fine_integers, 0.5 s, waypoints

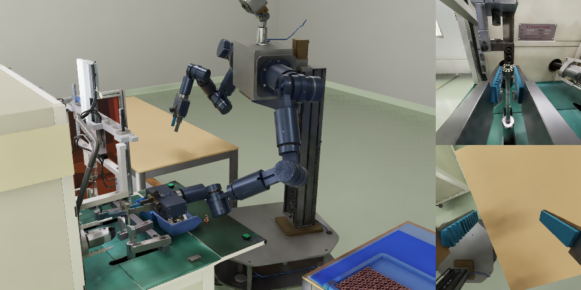R 380 -422 121, 31 2 -95, 0 -100 -2, 92. L 696 552 173, 96 29 1, 29 -96 0, 17. Base. Camera 797 2010 917, -24 -91 -34, -97 26 0
37976,-42224,12069,-30833,110,-4847,9162,69555,55192,17319,-20559,-3060,-20758,1669,0,0,0

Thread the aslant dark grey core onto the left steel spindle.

37987,-42210,12110,-30847,119,-4813,9162,69488,55301,16854,-22775,-3404,-18600,1177,1,0,-10
